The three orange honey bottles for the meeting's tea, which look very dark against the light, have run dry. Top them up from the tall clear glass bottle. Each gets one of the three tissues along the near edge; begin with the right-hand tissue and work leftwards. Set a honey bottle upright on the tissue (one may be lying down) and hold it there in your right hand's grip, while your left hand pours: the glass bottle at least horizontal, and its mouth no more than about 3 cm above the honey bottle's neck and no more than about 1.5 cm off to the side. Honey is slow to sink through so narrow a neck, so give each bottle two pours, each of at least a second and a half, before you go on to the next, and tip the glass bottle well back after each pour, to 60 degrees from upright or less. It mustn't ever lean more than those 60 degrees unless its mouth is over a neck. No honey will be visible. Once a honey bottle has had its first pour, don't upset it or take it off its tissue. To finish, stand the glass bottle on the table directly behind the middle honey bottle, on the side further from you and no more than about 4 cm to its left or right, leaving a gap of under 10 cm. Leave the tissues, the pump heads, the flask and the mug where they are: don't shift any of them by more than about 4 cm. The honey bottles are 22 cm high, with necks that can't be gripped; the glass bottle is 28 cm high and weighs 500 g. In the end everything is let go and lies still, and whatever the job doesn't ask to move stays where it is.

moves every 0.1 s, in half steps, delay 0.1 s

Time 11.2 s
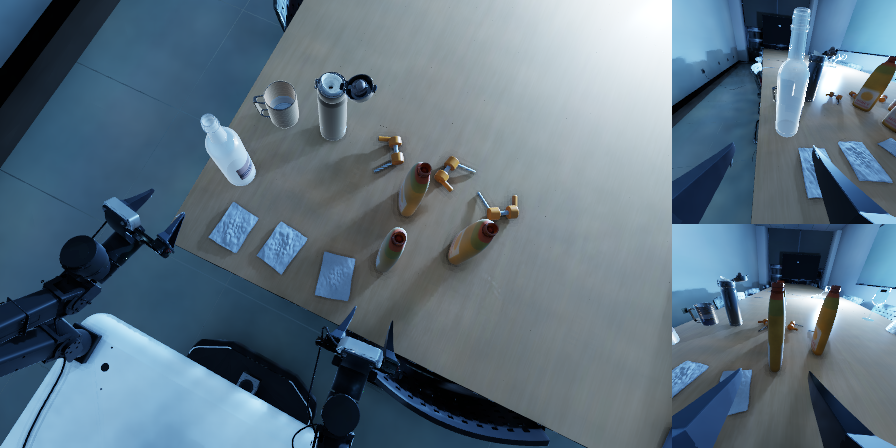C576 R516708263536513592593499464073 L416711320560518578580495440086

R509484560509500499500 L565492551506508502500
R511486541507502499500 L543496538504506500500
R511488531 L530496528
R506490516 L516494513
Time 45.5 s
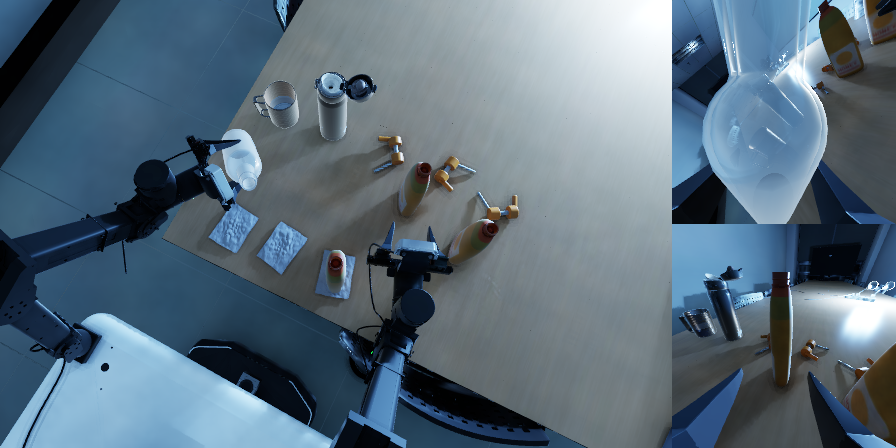C576 R536712302511517598599503488072 L452704339584513552532566432072

R500446506517498492500 L502494496
R503448523517498492500 L502492496
R506446542519498491500 L500492496
R509448567518496493500 L502494496
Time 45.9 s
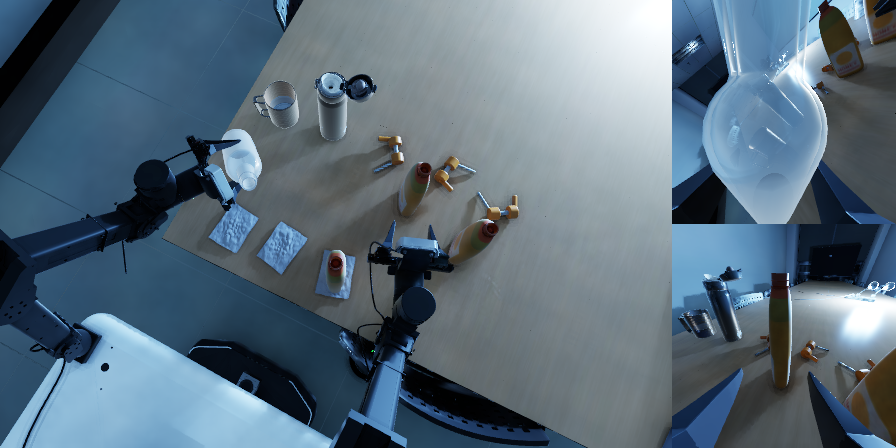C576 R537711305511516598599503488072 L452704339584513552532566432072

R513452583516496494500 L502494496
R512452585516498494500 L500492496
R508454579514498493500 L502494496
R505454561514498493500 L502494496
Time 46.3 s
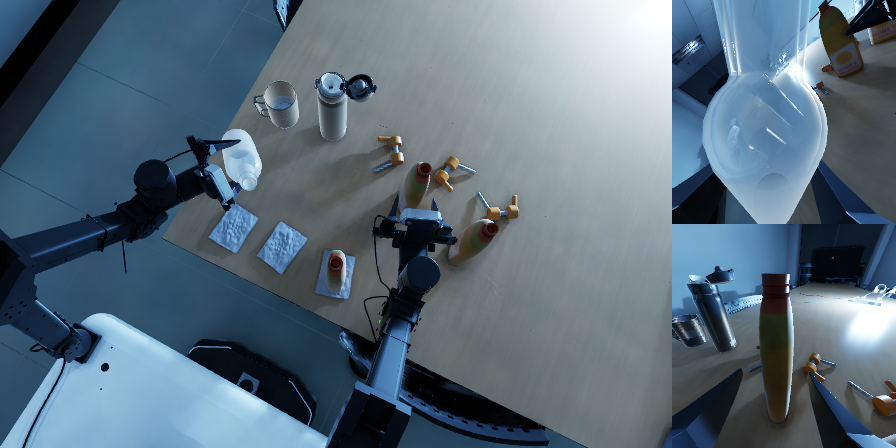C576 R539712320510517598599503490072 L452704339584513552532566432072

R505452545516500494500 L500492496
R505450535518500493500 L502494496
R503450529517500492500 L502494496
R500448520517498492500 L500492496
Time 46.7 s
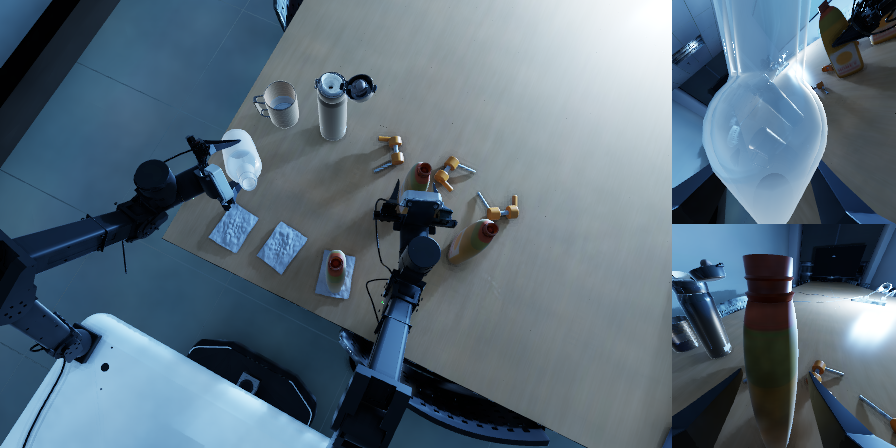C576 R539713327510517598599503490072 L452704339584513552532566432072

R500446511516498494500 L500494496
R500446506518498494500 L502494496
R500444506518500493500 L502492496
R501444507518500493500 L502494496
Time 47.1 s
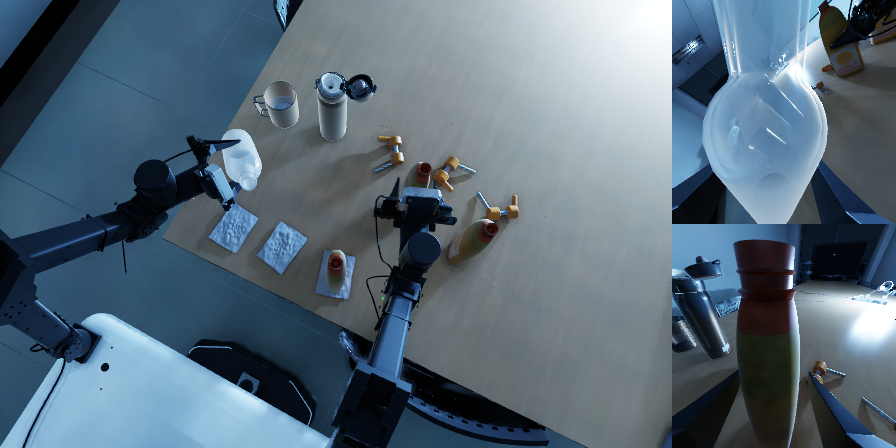C576 R539714327510518598599503489072 L452704339584513552532566432072

R500444506518498493500 L502494496
R500442506518498493500 L502492496
R500442506518498493500 L500494496
R500442506518498493500 L500494496
R500442506518498493500 L502494496
R500442504518498493500 L502492496
R500442504518498493500 L502492496
R500452504516498494500 L502494496
R498454504514498493500 L502494496
R498454504514498493500 L502492496
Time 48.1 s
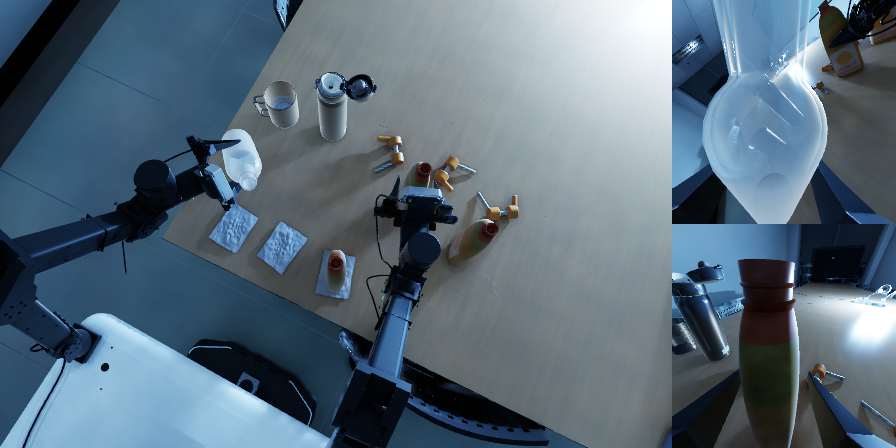C576 R540712328510516598599502489072 L452704339584513552532566432072

R498456504513498495500 L502492496
R498456504513498495500 L502494496
R500456504513498495500 L502494496
R499458502513498495500 L502492496
R499460502513498495500 L500492496
R498460504513498495500 L502494496
R498460504513498495500 L502494496
R499460502513498495500 L502494496
R499460502513498495500 L502492496
R498460504513498495500 L502492496
R498460504513498495500 L499494497
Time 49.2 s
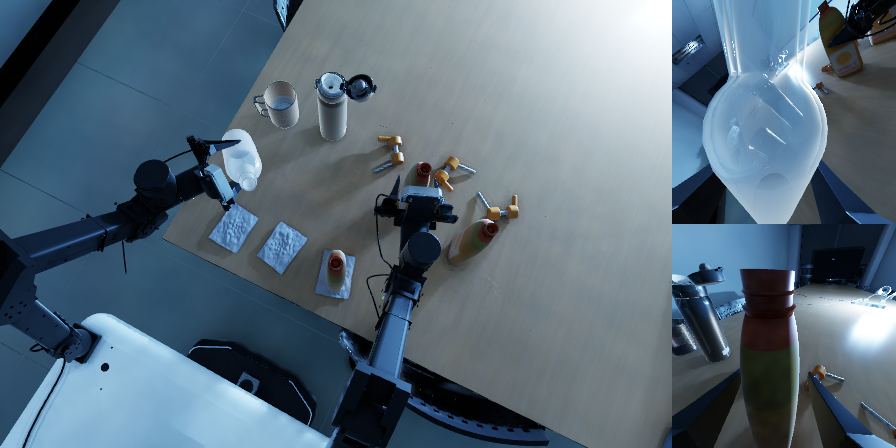C576 R540712328510515598599502490072 L452704339585513552531566432072

R499460502513500495500 L499494497
R499460502513500495460 L501494498
R499460502513500495460 L501494498
R499460502513498495460 L501494498
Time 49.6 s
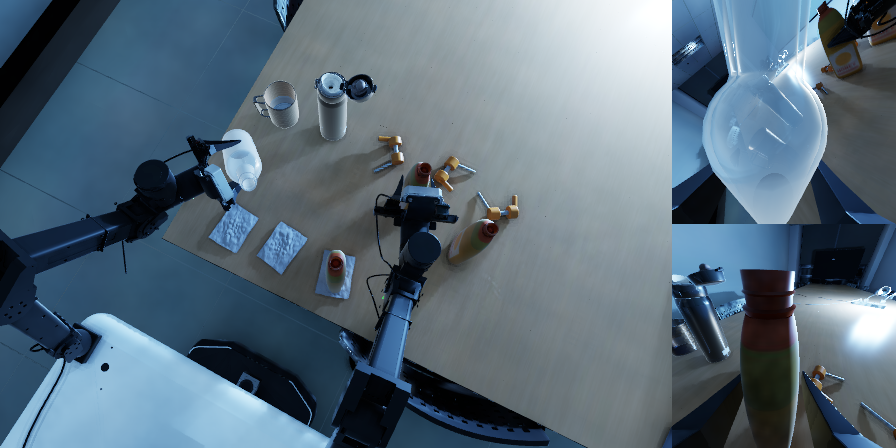C576 R539712328510515598599502490041 L453704339585513551531566432072

R499460502513498495460 L501494498
R501460503513500495461 L499494497
R499460502513500495461 L499496497
R501460503513500495490 L500498500
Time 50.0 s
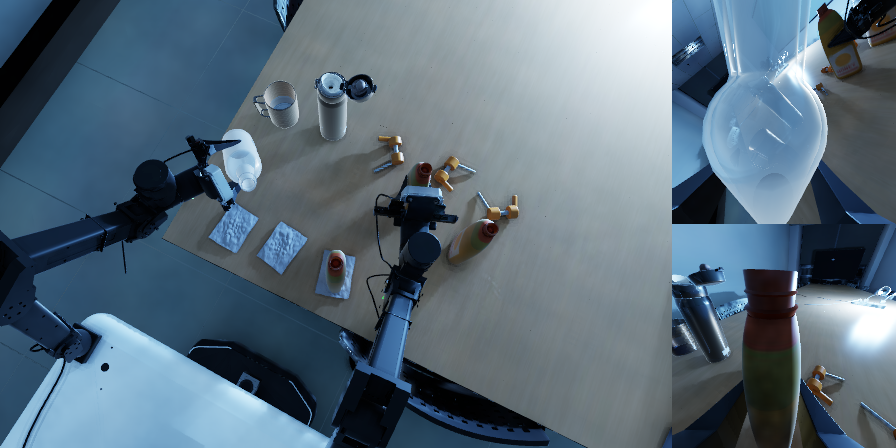C576 R539712328510515598599502490041 L453703339585512551531566432072

R499460502513498495490
R499460502513498495490
R501460503513500495490
R499442502513500495490
R497424501513500495490
R474396495509498495490
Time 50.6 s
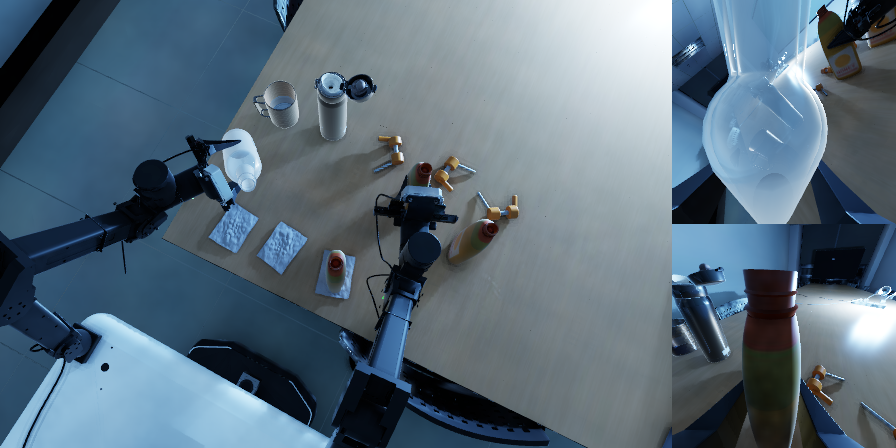C576 R539711328510517598599503490041 L453703339585512551531566432072

R448368493509498495490
R418358489507496494490
R402370485504496495490
R397388481502498496490
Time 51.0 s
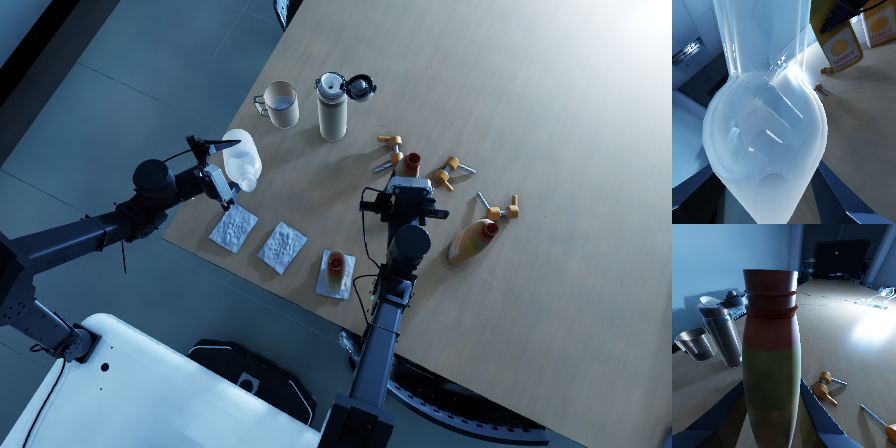C576 R526695326508522597600502491041 L453703339585513551531566432072

R398396479501500498490
R396410473503504497490
R391418471505506498490
R388436468510506498490
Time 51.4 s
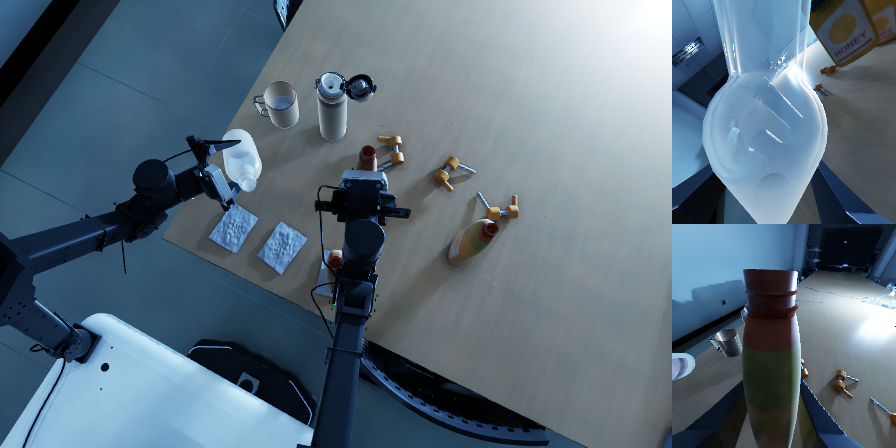C576 R504685321509529595600499491041 L453703339585513551531566432072

R389454464513508499490
R397470456515508500490
R402474450521508502490
R413484444524504504490
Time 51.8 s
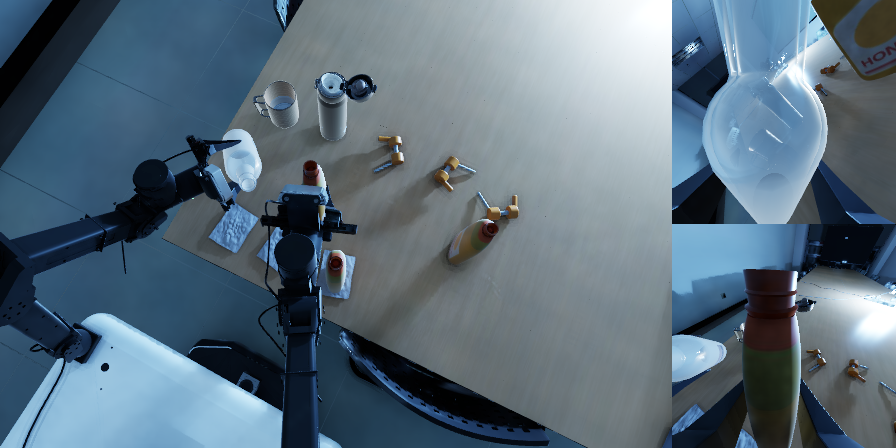C576 R482689311512532594599496489041 L453703339585513551531566432072

R421494441528502505490
R436516451529492508490
R444530463530484511490
R460526481528484510490
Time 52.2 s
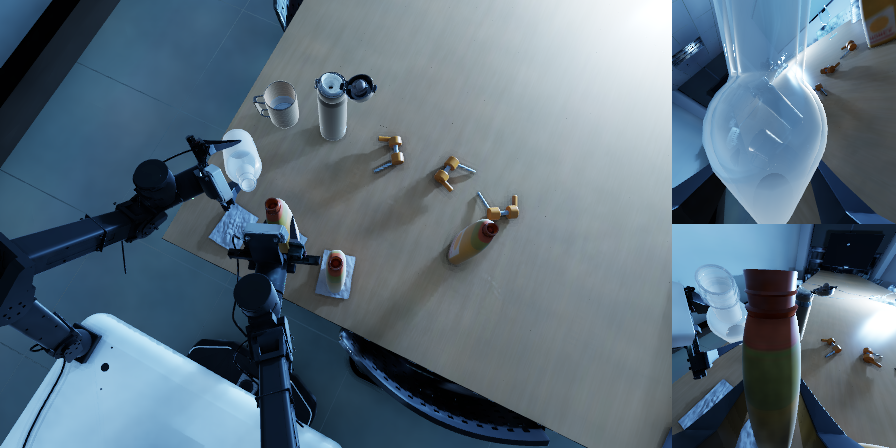C576 R468702299507527596600496494041 L453703339585513551531566432072

R470516494528486510490
R481500503525490508490
R489488506521496507490
R493484506517498505490
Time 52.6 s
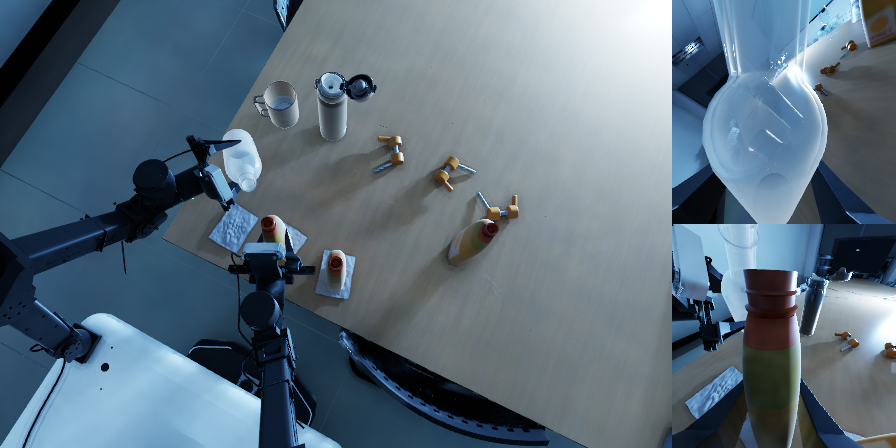C576 R465711298501521598600499499041 L453703339585513551531566432072

R494492504514498504490
R497500503509498504490
R497508503507498503490
R496506500
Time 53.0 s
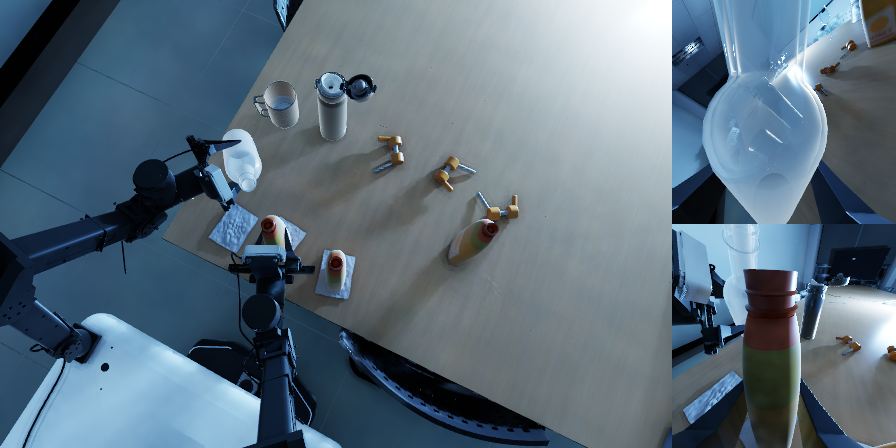C576 R465711298501515599600501499041 L453703339585513551531566432072

R496504500
R496506498
R496506498
R496504498
R496504498
R496506498
R496506498
R496504498
R496504500
R496506500
R496506498
R496504498 L505502483500496500490
R496504498 L510502465500494500490
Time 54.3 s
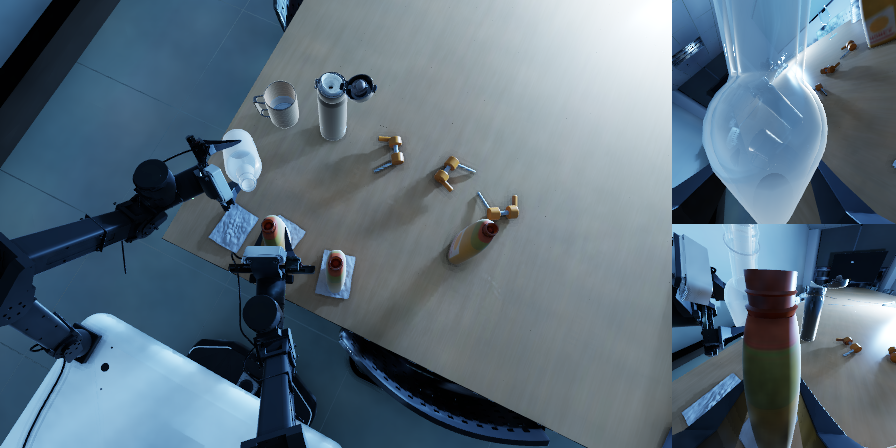C576 R465711299501514599600501499041 L453704338585513551531566432072

R496504498 L516498446507490503490
R496506498 L520494437516486504490
R496506498 L506480466527488509490
R496504500 L492472499535492515490
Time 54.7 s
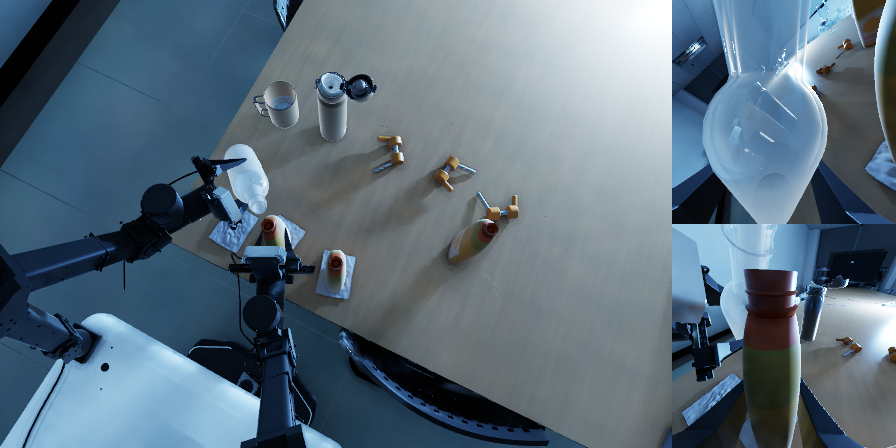C576 R465711298501514599600501499041 L458703326583513554530571437072

R496504500 L478462526541490517490
R496504500 L479460530540492519490
R496506498 L485454524540494519490
R498504499 L488452519540496519490
